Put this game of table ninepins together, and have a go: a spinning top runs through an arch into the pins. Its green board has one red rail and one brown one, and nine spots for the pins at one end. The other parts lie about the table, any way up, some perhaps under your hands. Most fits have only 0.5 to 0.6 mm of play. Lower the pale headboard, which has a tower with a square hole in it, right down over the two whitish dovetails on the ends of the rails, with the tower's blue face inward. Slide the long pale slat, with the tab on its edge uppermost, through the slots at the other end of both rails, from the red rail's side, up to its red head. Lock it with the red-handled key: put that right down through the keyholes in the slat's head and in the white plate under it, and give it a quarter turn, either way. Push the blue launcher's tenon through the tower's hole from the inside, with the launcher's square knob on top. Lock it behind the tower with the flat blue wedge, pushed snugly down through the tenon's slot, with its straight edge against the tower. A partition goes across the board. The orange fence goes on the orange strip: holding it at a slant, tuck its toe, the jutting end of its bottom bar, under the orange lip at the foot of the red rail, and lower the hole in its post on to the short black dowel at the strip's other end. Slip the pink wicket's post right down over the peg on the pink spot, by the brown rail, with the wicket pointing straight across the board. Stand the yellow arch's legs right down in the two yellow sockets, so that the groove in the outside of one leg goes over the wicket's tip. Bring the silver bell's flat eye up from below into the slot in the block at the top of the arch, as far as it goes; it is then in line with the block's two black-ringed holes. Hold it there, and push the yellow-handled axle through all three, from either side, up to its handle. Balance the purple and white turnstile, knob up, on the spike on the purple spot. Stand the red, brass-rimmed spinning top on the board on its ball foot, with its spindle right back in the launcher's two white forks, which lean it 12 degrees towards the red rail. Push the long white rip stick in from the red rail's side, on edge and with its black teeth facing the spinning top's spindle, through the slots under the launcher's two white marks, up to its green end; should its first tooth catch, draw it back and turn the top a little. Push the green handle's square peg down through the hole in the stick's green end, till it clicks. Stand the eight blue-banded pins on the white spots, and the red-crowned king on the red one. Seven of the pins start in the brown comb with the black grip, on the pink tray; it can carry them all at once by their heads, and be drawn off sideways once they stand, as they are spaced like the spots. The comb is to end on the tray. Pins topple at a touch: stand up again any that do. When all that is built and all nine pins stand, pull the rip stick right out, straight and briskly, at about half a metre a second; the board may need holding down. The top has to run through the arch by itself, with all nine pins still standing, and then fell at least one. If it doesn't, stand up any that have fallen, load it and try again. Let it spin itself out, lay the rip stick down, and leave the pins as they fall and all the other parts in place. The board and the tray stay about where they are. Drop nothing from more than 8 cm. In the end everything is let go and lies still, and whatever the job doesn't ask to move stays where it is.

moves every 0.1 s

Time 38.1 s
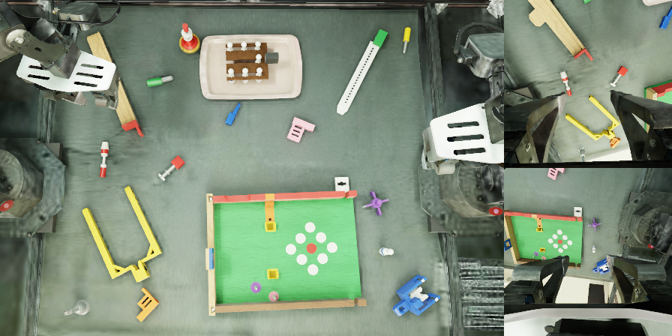C579 R569634278495600498400495491050 L435674311515599493402516514050

R523494508502511490500 L493518518496462500500
R509496504501504495500 L492518518496462500500
R501497501 L492518518496462500500
R498497501 L491518517496462500500
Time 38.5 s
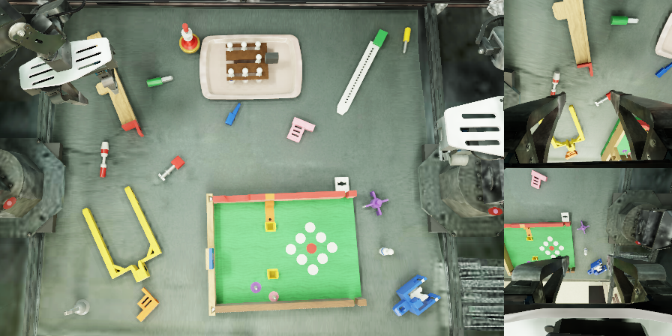C579 R573633279501600500400501498050 L433680317518598495407515467050

R498498501 L490518516496462500500
R498498500 L489518516496462499500
R498499500 L488519516495462499500
L487519516495462500500
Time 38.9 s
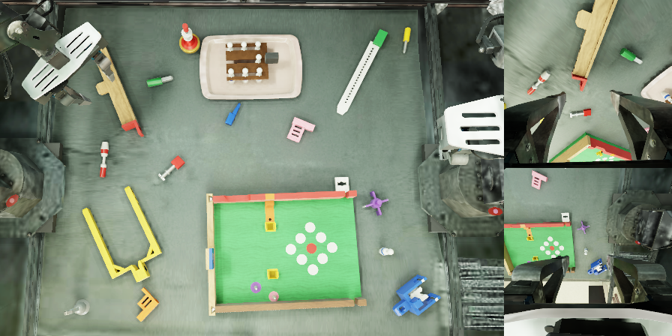C579 R573632279501600500400501498050 L430686321521598498433513427050

L486519515495462500500
L486518514495462499500
L485519513495462499500
L485519513495462499500
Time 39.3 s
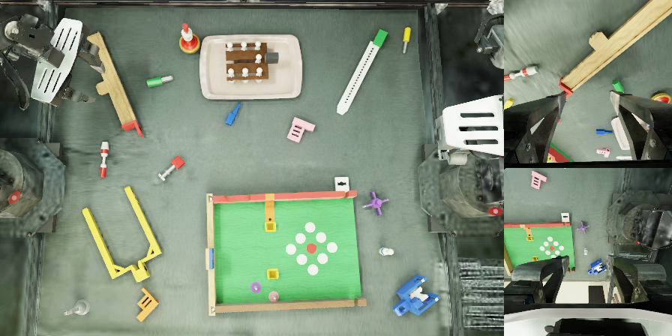C579 R572632279501600500400501498050 L427692326522597501475507403050

L484520512495462499500
L483520511494462499500
L483522510494462499500
L484524509494463499500
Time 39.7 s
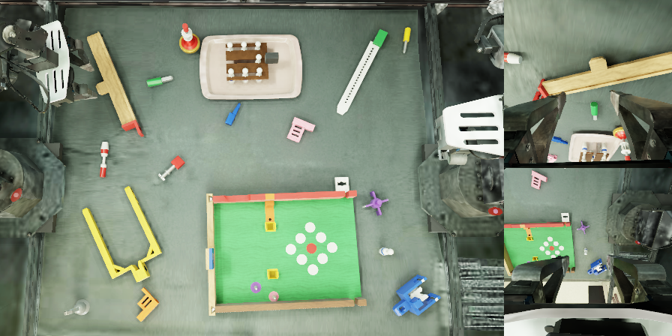C579 R572632279501600500400501498050 L423699330523597505522499402050

L491524510498473498500
L497524512501482498500
L499516507502491498500
L498508503501495499500
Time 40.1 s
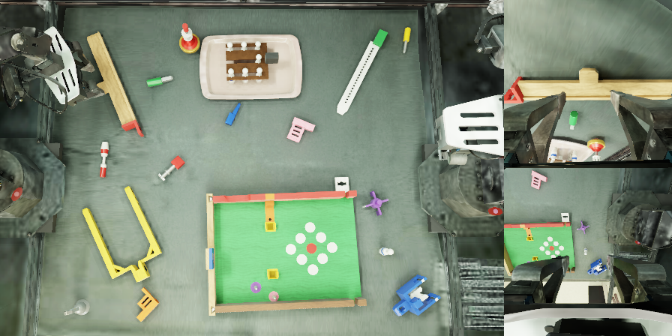C579 R572632279501600500400501498050 L422705333524597509541499409050

L497503500
L496502499
L496502499
L496501499
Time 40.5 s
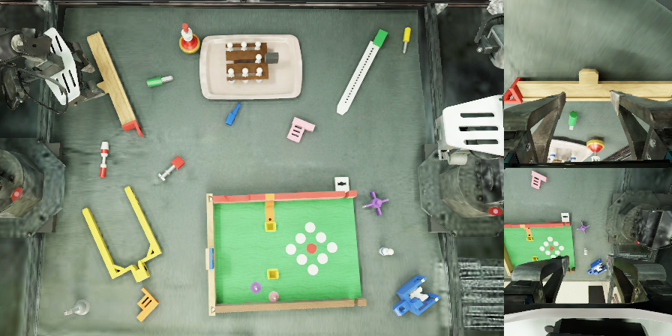C579 R572632279501600500400501498050 L422706333524596510542498409050

L497501499
L498501499
hold
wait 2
L501505499500501500500
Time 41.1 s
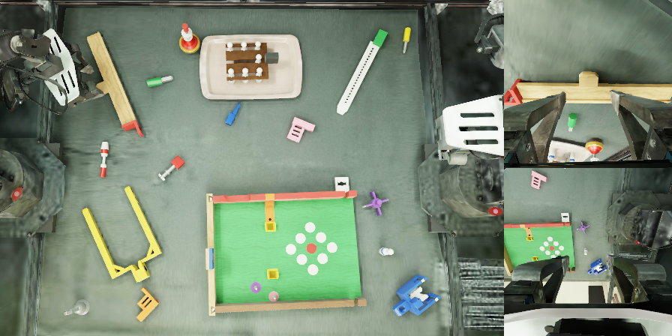C579 R572632279501600500400501498050 L422706333524597510543498410050

L503509497500502500500
L503509497
L503509497
L503509498
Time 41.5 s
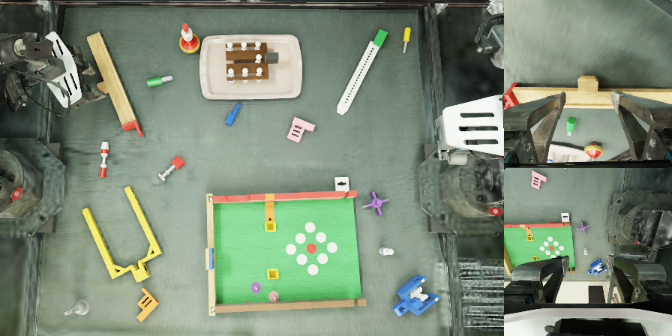C579 R572632279501600500400501498050 L422709333524596510543499410050

L503509498
L502509498
L503509498
L503509499
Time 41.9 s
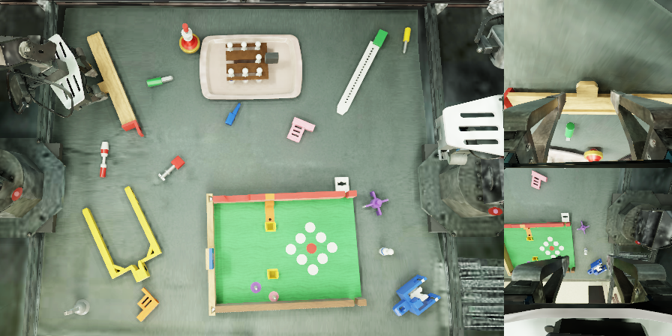C579 R572632279501600500400501498050 L422712333524597510543499410050

L502506498
L502503498
L502501498
L502501498
L502501498
L502501498
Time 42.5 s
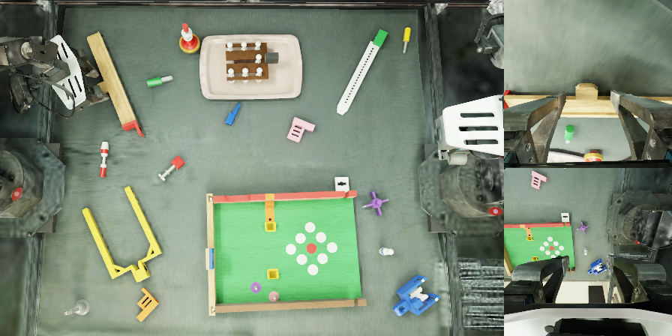C579 R572632279501600500400501498050 L422713333524597510543498410050

L502501498
L501500498
hold
hold
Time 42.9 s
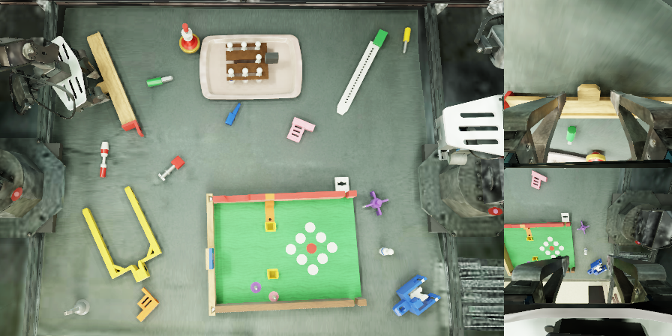C579 R572632279501600500400501498050 L422713333524597509542498409050

L500501500
L500502500
L500503500
L501503500
L501504500
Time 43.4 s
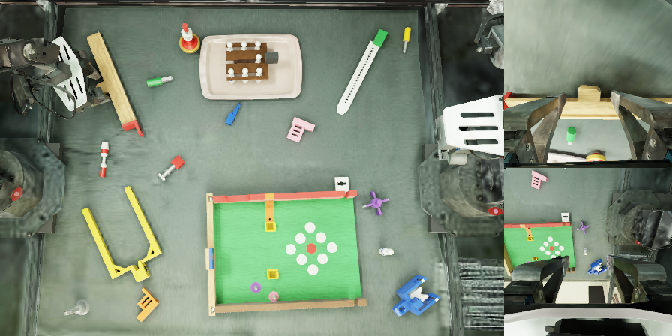C579 R572632279501600500400501498050 L422714333524597509542498409050

L500504500
L500503500
L500503500
L500503499
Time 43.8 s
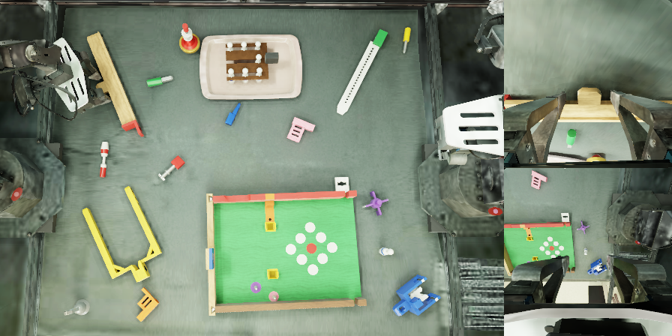C579 R572632279501600500400501498050 L423715333524597509542498409050

L500504500
L500500500
L500500500
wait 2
L499499501
L499497503500498500500
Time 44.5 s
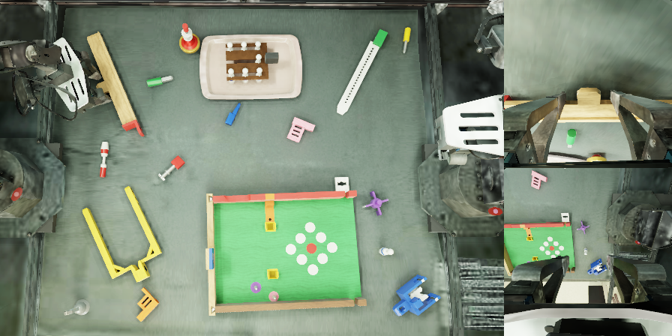C579 R572632279501600500400501498050 L423715333524596510541499409050

L499498503
L499499502
L499499503
L499499503
L499499503
L499499503
L499499503
L500499502
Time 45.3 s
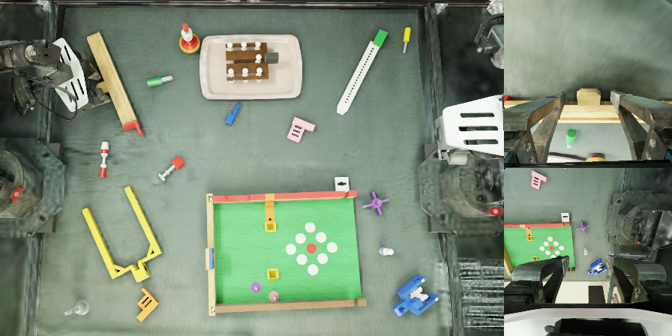C579 R572632279501600500400501498050 L422715333524597510542498409050

L500499502
L500499502
L500499502
L501499502
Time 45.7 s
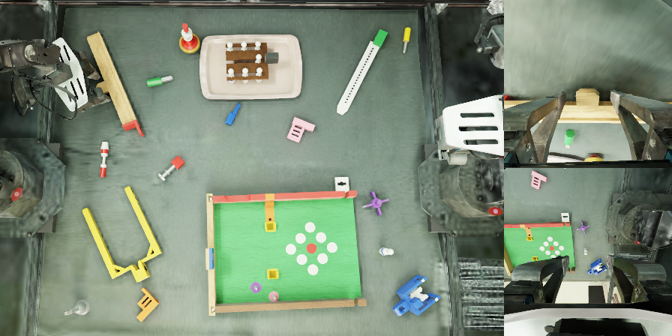C579 R572632279501600500400501498050 L422715333524597510543498410050

L501499501
hold
hold
hold
L500500500500501500460
